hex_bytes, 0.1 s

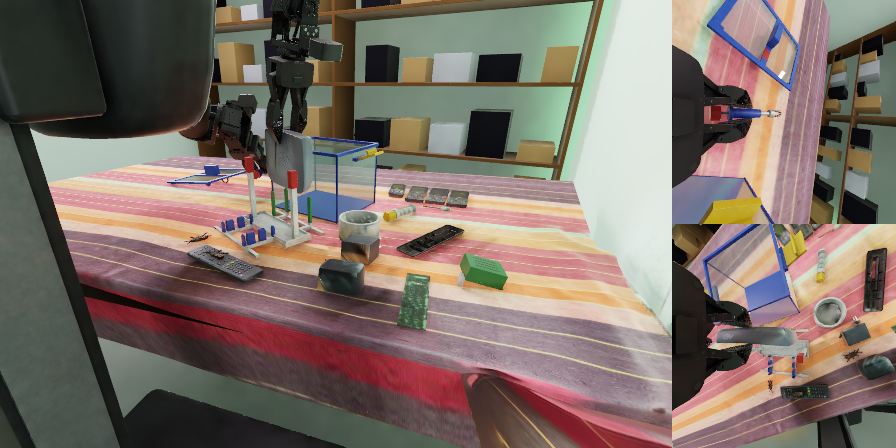R -112 116 789, -14 98 15, -75 -1 -66, 31. L -236 260 1077, 10 67 73, 99 0 -14, 18. Camera 321, 0 38 93, 100 0 0

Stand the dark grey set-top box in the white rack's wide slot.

8077FE7FA800800800FFF800800800800800800FFF
